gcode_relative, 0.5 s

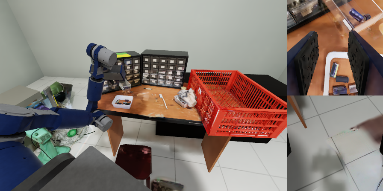R 567 -391 -266, 74 0 -68, -1 -100 -1, 86. L 560 531 141, 56 31 -77, 48 -88 0, 28. Base. Head 33 34. Camera 101 28 487, 70 46 -55, 55 -84 0

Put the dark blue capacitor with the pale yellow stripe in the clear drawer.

T2 G91 G1 X-2.4 Y-8.4 Z-27.1 A1.9 B-1.6 C-1.5 S25.6
